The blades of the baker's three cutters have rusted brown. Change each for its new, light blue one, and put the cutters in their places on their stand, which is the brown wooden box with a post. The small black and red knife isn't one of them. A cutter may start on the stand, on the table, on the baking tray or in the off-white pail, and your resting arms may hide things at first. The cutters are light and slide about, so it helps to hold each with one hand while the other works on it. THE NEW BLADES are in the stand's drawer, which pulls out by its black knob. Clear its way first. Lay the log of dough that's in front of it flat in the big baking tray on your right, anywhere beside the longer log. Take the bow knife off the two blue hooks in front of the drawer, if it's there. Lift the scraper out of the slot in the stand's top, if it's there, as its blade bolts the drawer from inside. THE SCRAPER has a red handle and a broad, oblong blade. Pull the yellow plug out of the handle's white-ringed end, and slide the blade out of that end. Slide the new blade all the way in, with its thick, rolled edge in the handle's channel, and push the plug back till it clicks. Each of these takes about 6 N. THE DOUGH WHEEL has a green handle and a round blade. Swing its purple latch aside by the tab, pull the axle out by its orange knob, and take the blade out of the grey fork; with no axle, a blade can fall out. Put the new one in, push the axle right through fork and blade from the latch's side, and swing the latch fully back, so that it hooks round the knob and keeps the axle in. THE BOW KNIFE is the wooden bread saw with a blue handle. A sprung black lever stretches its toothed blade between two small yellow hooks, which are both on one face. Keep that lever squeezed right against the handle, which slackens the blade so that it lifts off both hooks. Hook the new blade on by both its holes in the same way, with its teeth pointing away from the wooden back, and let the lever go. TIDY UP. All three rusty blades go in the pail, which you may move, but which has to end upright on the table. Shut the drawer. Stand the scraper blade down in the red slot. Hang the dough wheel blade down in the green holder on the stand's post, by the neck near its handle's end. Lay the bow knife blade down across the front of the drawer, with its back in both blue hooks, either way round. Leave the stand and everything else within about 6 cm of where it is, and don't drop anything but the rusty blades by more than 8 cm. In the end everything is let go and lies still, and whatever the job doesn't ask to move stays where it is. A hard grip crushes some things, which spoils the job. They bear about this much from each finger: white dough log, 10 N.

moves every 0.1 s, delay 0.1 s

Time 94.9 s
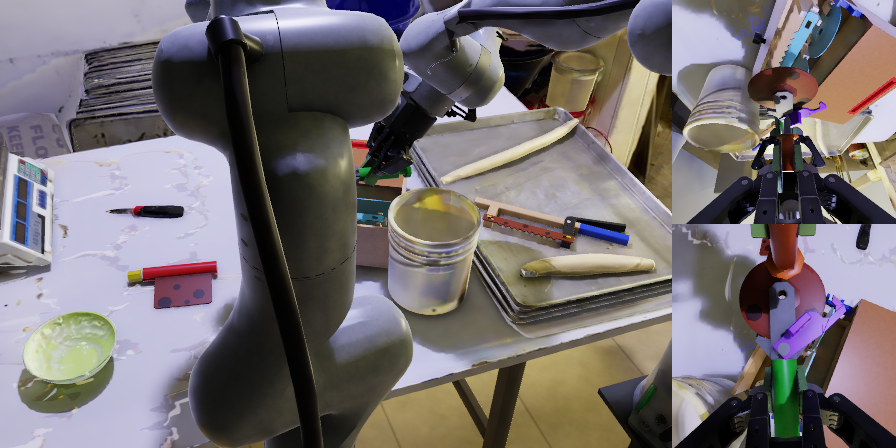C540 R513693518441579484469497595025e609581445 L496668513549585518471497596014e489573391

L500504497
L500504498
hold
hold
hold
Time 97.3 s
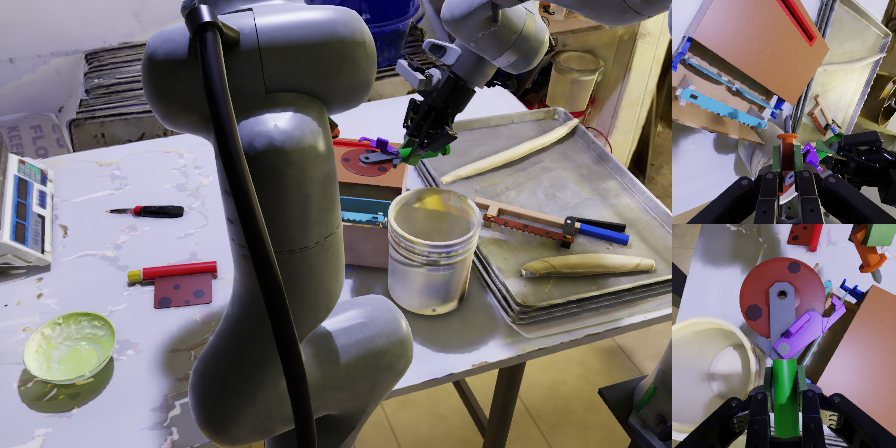C540 R539680517447581473455500589025e622575439 L498673528558579519573439531014e481579405

R581514470500485502490 L511531563542547500490
R568523473500486502490 L510532561543547500490
R548523478500489502490 L509532558544546500490
R534519482500491502490 L507531555544545500490
R519510486500494502490 L504531549545544500490
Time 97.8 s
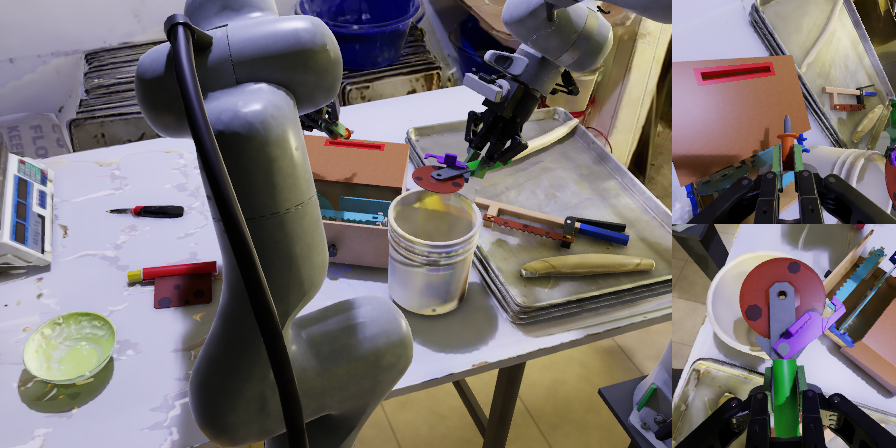C540 R564687510451580465443502582025e630573435 L502686545565573520571450450014e473591422

R510504490501496502490 L501530544545543501490
R505501492501497501490 L498528535542539501490
R504499493501497501490 L497524528539534501490
R504499493501497501490 L496518521529524499490
R503499493501497502490 L495512516520515498490
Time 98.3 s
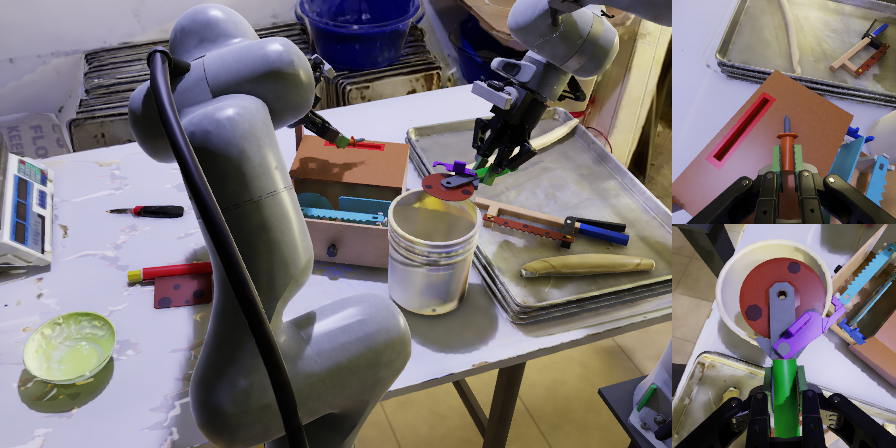C540 R566688509452580464442502581025e630573435 L504697553572567520538487408014e467602432

R503499494 L495511513511508498490
R502498495 L495512511506504498490
R501497496 L496511510504501497490
R499497497 L496510510503500497490
R498497498 L496509509502500497490
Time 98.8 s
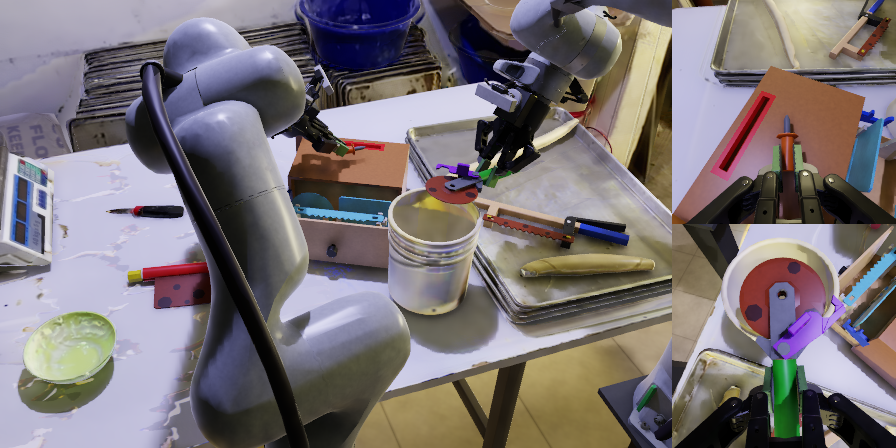C540 R567688508452579463439500580025e631573435 L503703555573565520528499404014e464607434

R498499499 L496509509502500496490
L496508509502500496490
L496508509502500497490
R500501502 L496508510502500497490
R500501502 L496509510502500497490
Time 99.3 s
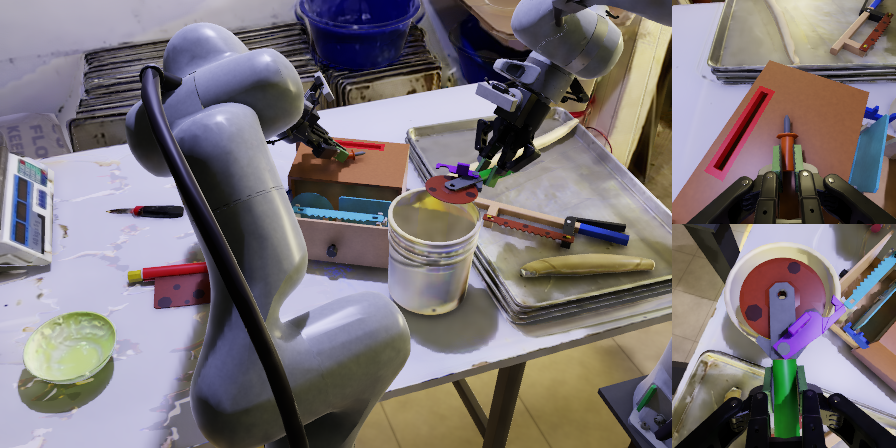C540 R567688507452579463439500579025e631572434 L503706555573565520528499404014e463609435

R499501502 L496507510502500497490
R499501501 L496507509502500497490
R499501501 L496507509502499497490
R499501501 L496507509502499497490
R499501501 L496507509502499497490
R499501501 L496507509502499497490
R499501501 L496507508501499497522
R499501501 L496507507501499498522
R499501501 L496506505501500499522
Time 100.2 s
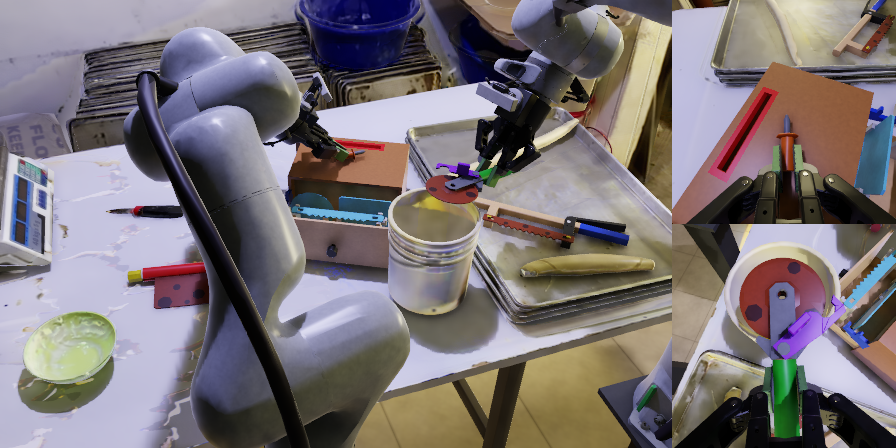C540 R567688507452579463439500580025e631572434 L503707556574563522528500404024e462611436

R499501501 L499502502500501499512
R499501501 L500497501
R499501501 L501497498
L501497497
R499501501 L501497497
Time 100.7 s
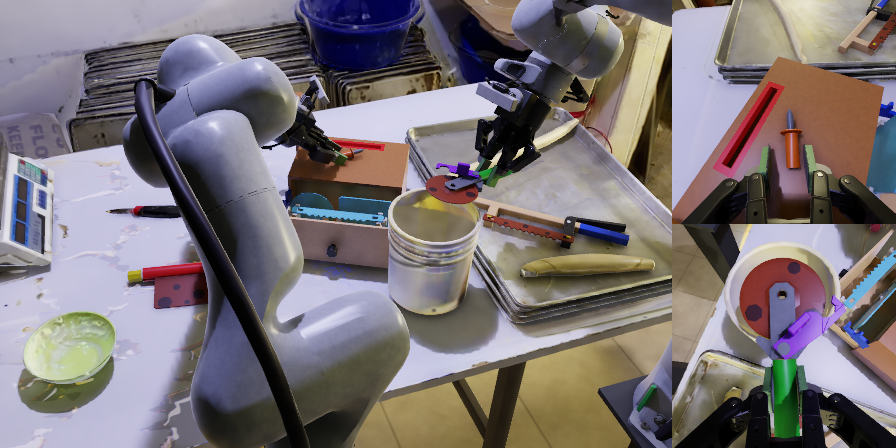C540 R567688507452579463439500580025e631572434 L502708558575563522528500404036e461613437

R499501501 L501497497
R499501501 L501497497
R499501501 L500497498
L500498499
L499498499
L499498499
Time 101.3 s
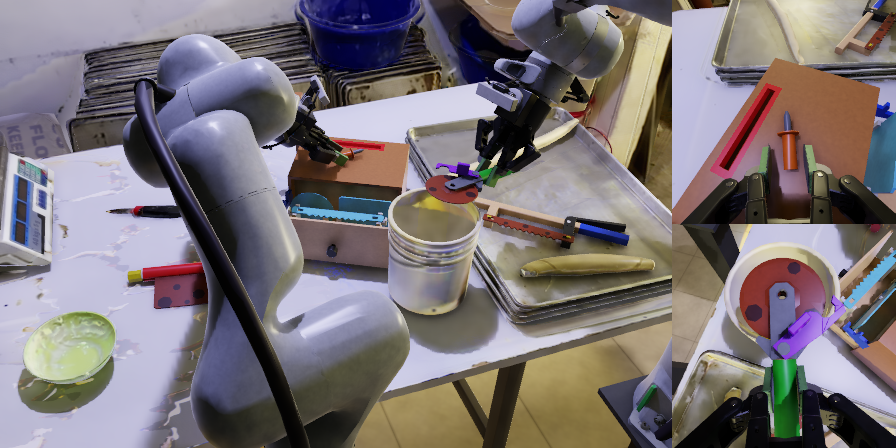C540 R567688507451579463440500580025e631572434 L503708557575562521527500404036e461613437

hold
hold
hold
hold
hold
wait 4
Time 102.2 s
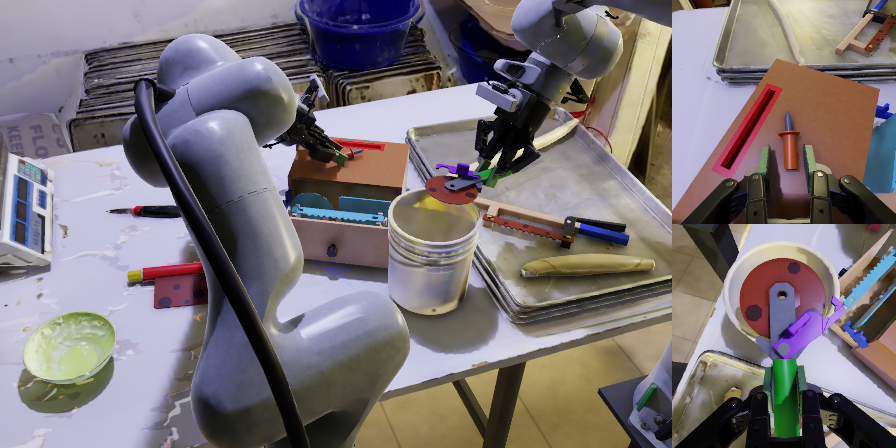C540 R567688507451579463440500580025e631572434 L502707557575562521528499404036e461613436

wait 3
R499495500503500495490 L493493497
R499491499507500490490 L485486494
R499485497512500483490 L481481493
R500477494516499478490 L479479493
R500470491518498477490 L486485494
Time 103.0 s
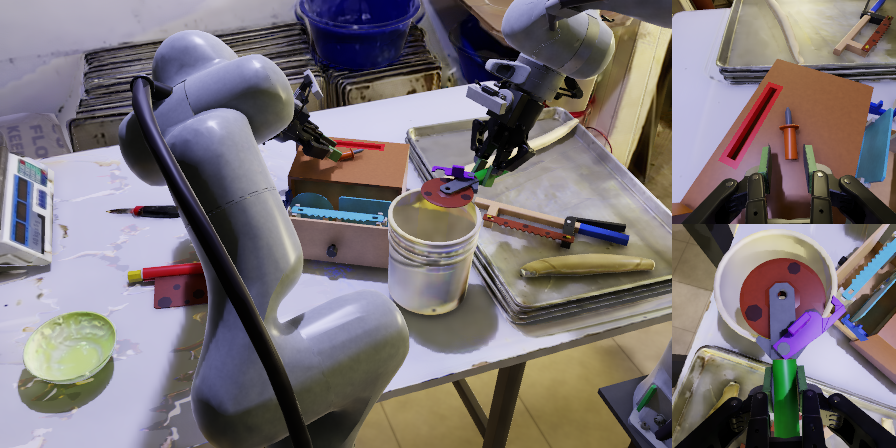C540 R565688509462588470441502581025e631572431 L498703556575562521528499404036e460611435

R502468488519498477490 L493493495
R506470488519499478490 L500499496
R509473489519499478490 L502503498
R510476491519499478490 L502503498
R510477493519499477490
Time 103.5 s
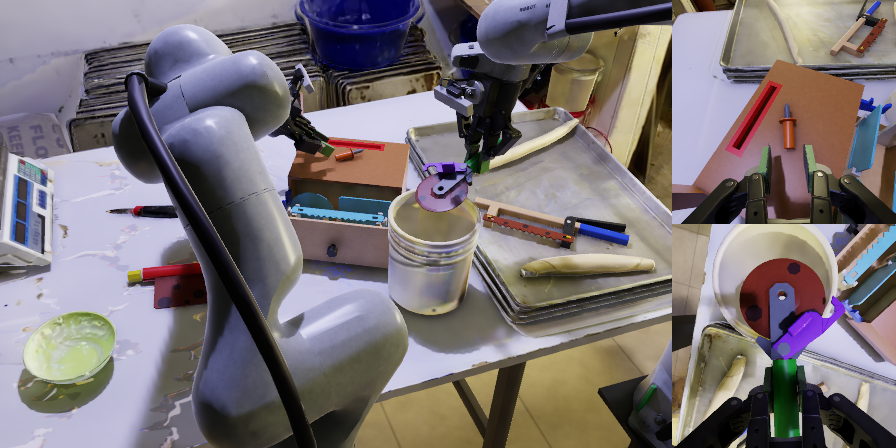C540 R562679507487598488441502580025e634571422 L496701555575563521528499404036e460609433

R510480494516499480490
R511482494513499483490
R513485497508499489490 L500499502
R514487500505499493490 L500499502
R515488503504499495490 L500499502
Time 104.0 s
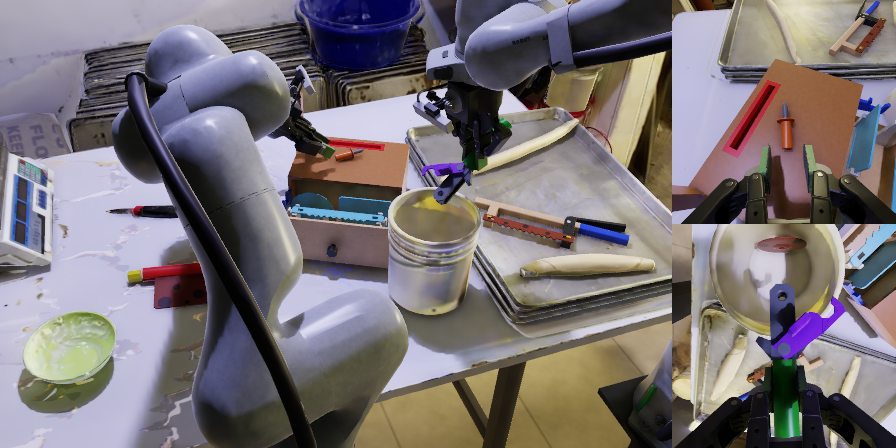C540 R561675504505600503440500580025e634570417 L496701555575563521527499404036e460609433

R515489503503499495490
R515490503503499495490
R515490502503500495490
R512490501502500497490
R508493500
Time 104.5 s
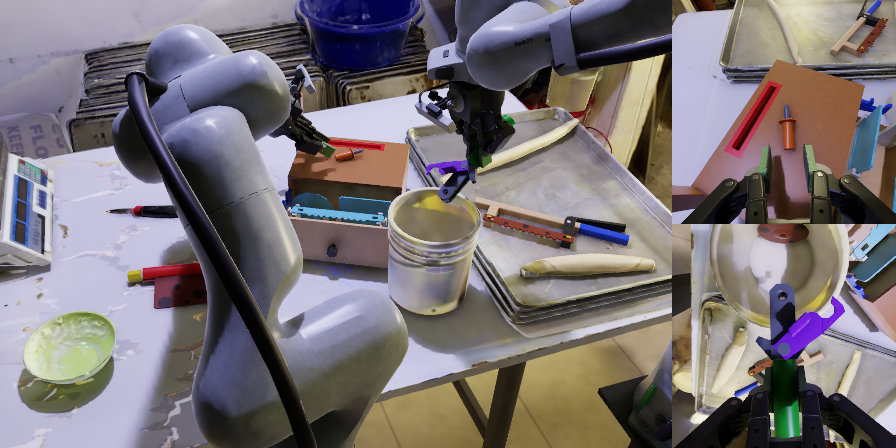C540 R563674505509599505440501580025e635570417 L496701555575563521528499404036e460609433

R505496500
R502500500
R500503500
R499504499
R499504499
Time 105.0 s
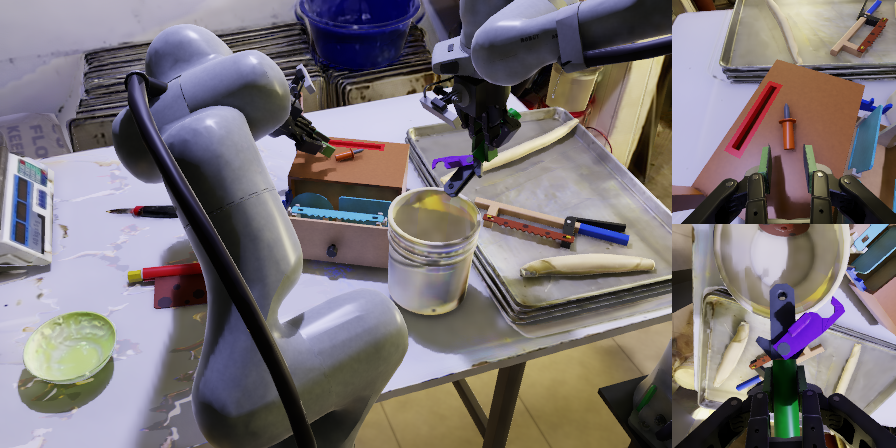C540 R565671505509599507440500580025e636570415 L496701555575563521528499404036e460609433

R499504499
R499504499
R499503500
R499502501
R499501502
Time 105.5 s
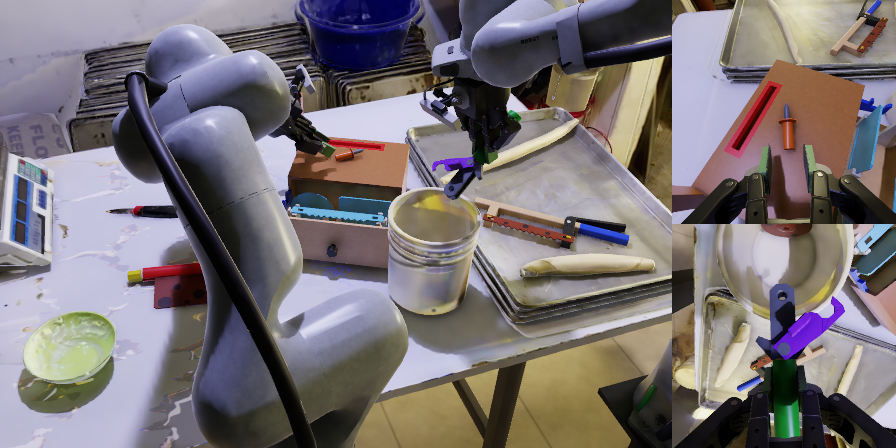C540 R565672504510599506440501580025e636570415 L496701555575563521528499404036e460609433

R498501502
R498501502
R495504507496499504490 L498500495501502506489
R492508511491498508490 L496500490501503512489
R484515521482497516490 L493498480502507523490
R476520530475496522490 L492494472501511531500
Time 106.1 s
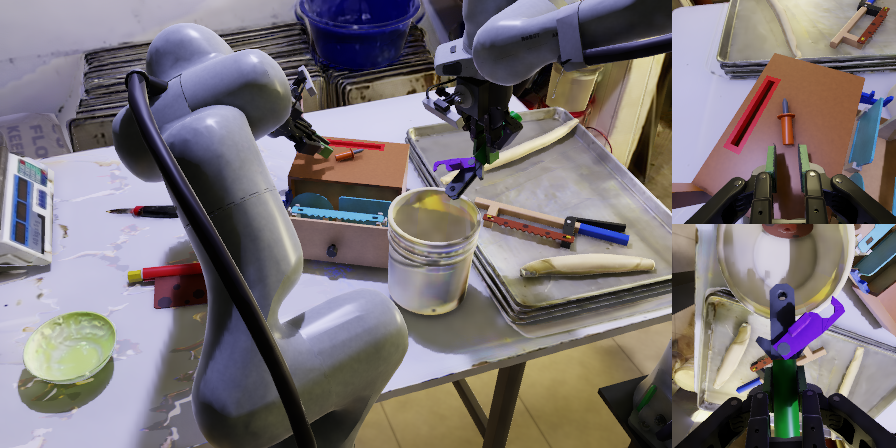C540 R566674505505600500439503579025e634571419 L494702554570569520524503403025e462606432

R470523540472496526490 L490491464500514537500
R468525546470495526490 L488488460499514540500
R466526548469495527490 L486489459497515540500
R464525549469495528490 L485492458496515540500
R463524550470495530490 L485498463495514535500
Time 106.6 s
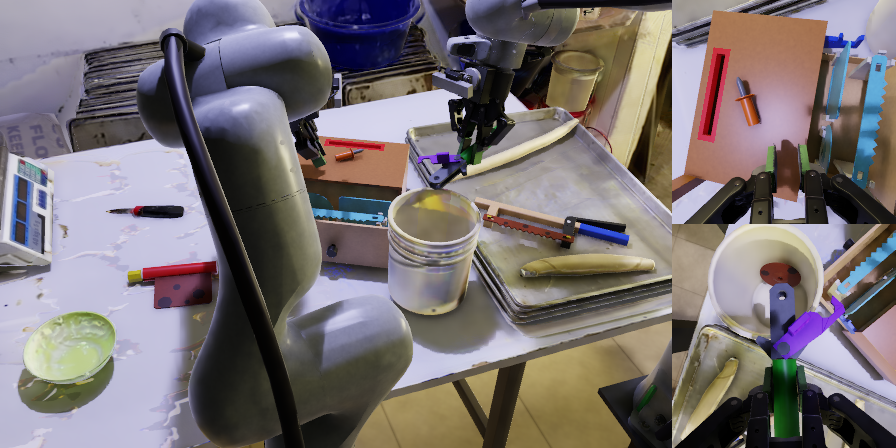C540 R558683517474590464433510574025e625577441 L491701541531595507498508400025e474594426

R464523550470495531490 L487502468495512530500
R465521550471496532490 L489505475495509522500
R465520550471496533490 L490506481495506517500
R467516546474497531490 L491503487496503510500
R469512542477498530490 L493500492497500506500
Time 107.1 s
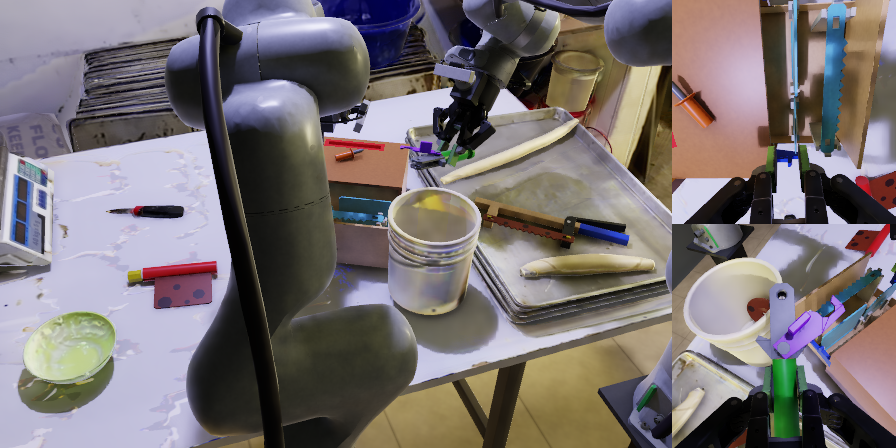C540 R550693530451558435427513567025e616597471 L488703533503600501482501402025e482589422

R475505535482498525490 L494497495498499503500
R479498529487499521490 L495496496498498503500
R485490521492500516490 L496495496498498502500
R488485516496500512490 L497495496498499502500
R491481511497501509490 L498495498
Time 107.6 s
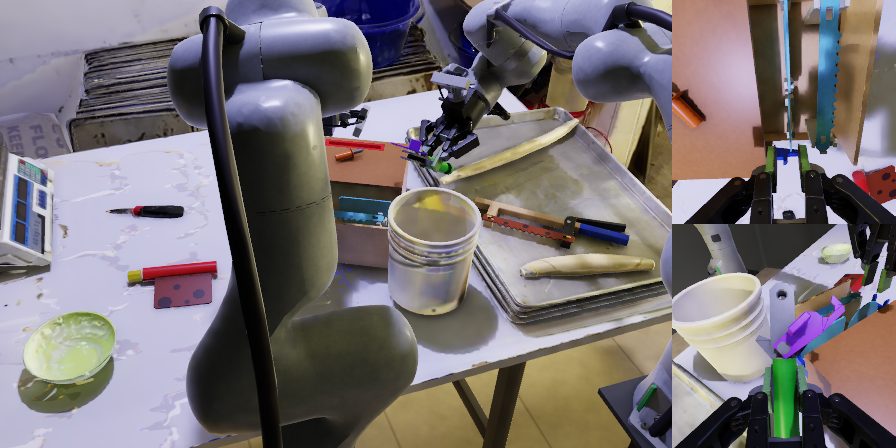C540 R545700537444538426423510563025e616618487 L487703531501600499482500402025e483588422

R492480509498502508490 L499496500
R494481508498502508490 L500498501
R495483507497502507490
R497487506497502506490 L500501502
R498493505498502504490 L500501502
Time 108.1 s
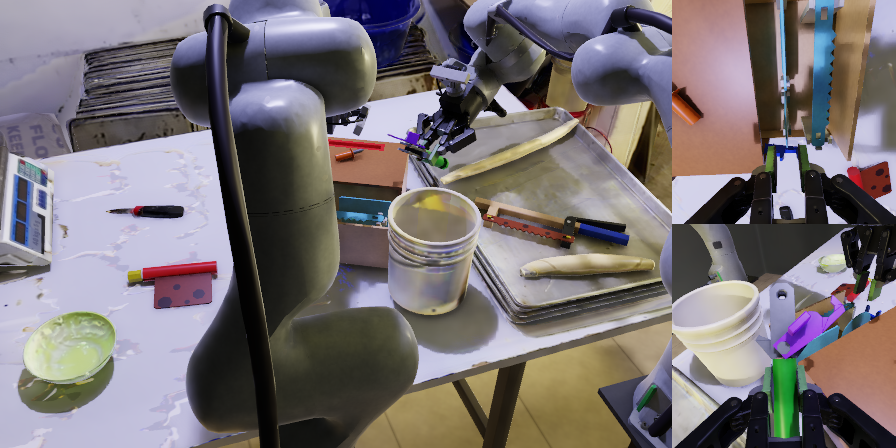C540 R543695539442535426423507563025e617620489 L487702531500600499483499401025e484588422

R498498503 L500501502
R498501501 L500501502
R498502499 L500501502
R498501499 L500501502
L500502502
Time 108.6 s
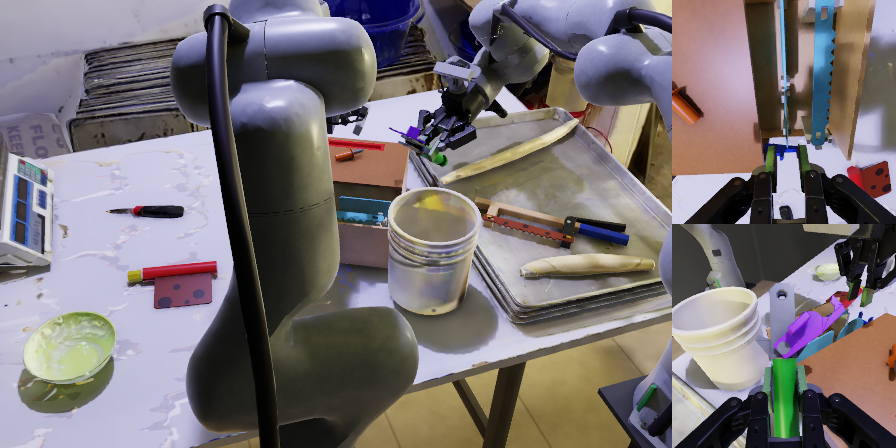C540 R543695540440532426424506564025e618621489 L487701531500600499483499401025e484588422

L501502502
L501502502
L501502502
L501502501
hold
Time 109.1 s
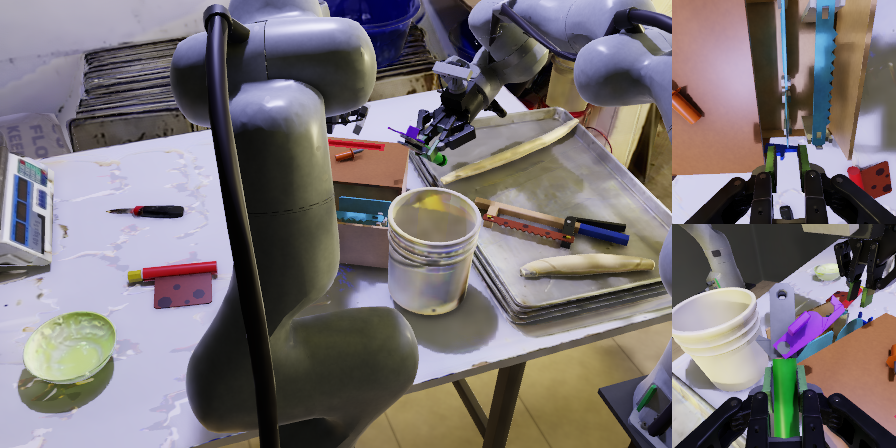C540 R543695540440532426424506564025e618622489 L487702531500600499483499401025e484588422

hold
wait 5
L501509499
L500519499
L500525499
L500529500
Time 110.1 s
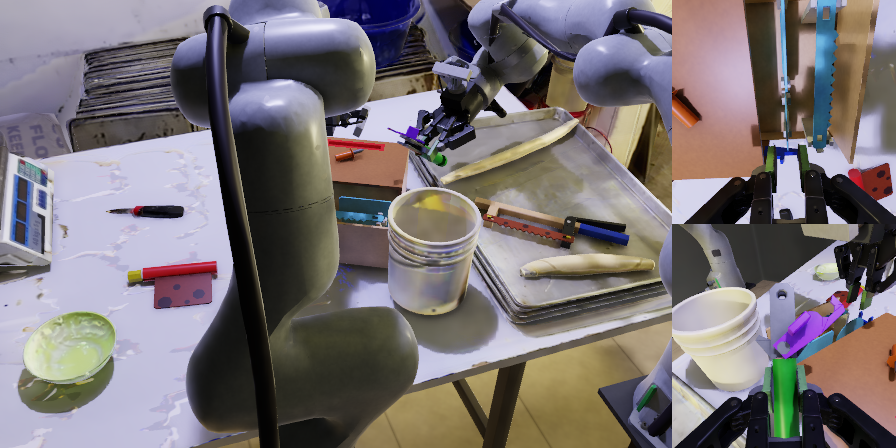C540 R543695540441532426424506564025e618622489 L487705531500600498483498402025e483589423

L499529500
L499527500
L498524499
L498522498
L497515498502499502500
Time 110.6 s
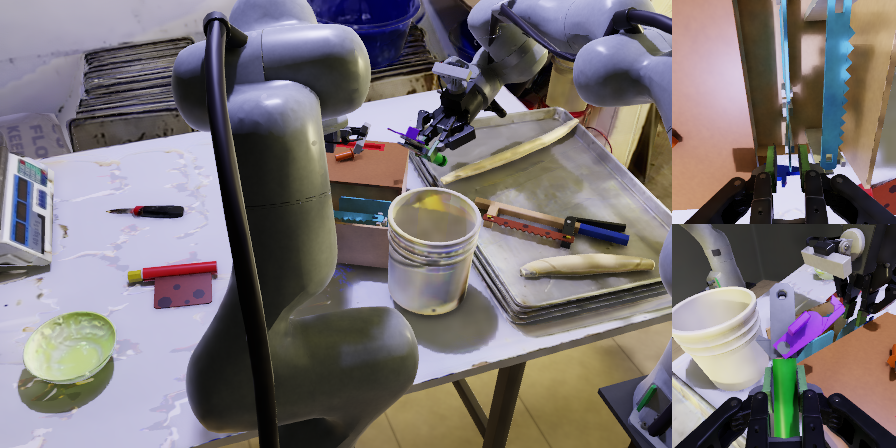C540 R543695540441532426424506564025e618622489 L488714531501600497482497402025e482593427

L497509498502498502500
L497504498502498502500
L497501498502499501500
L497501498
L497501498
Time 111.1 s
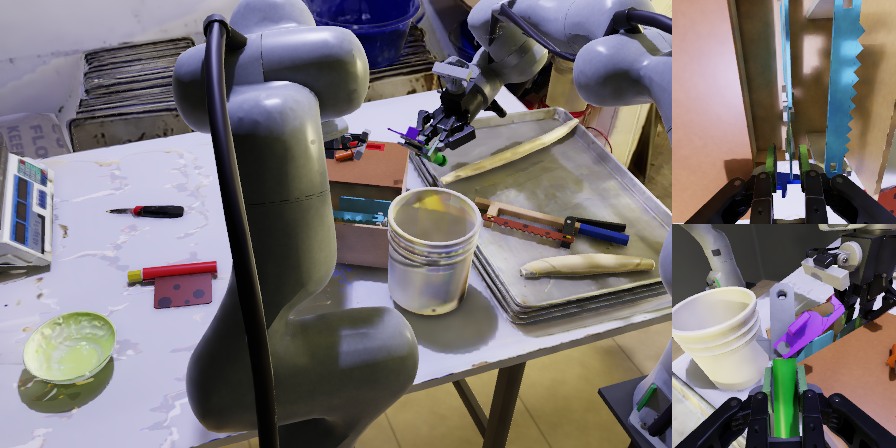C540 R543695540441533426424506564025e618621489 L488716532501600497482498402025e482594428

L497501497
L498500496
L499498496501499501475
L500497497501499501475
L500496497500500501477
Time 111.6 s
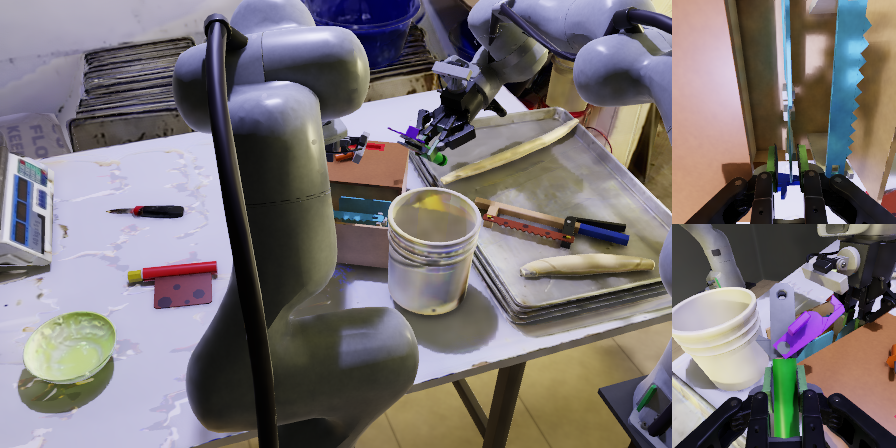C540 R543695540441533426424506564025e618621489 L487718531500600499483499401007e482594428

L500496498500500501493
L499497498
L499498499
hold
hold
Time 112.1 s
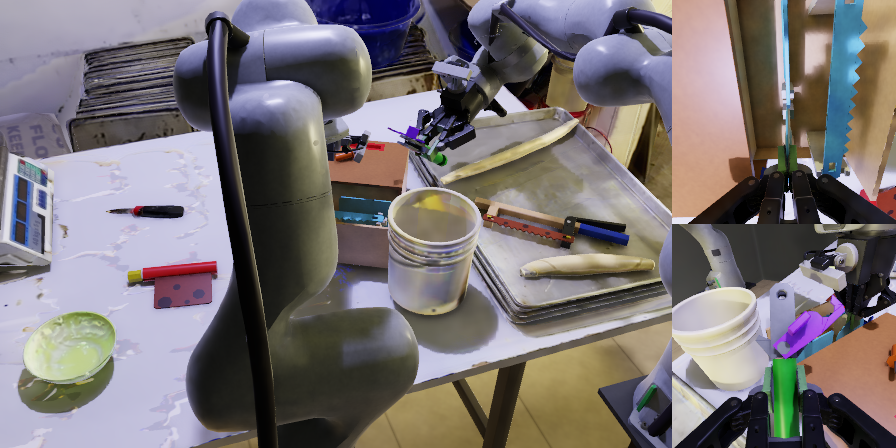C540 R543695540441533426424506564025e618621489 L487716531500600500483500401004e483593427

hold
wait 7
L500489499
L500477499
L500463500
L501452501
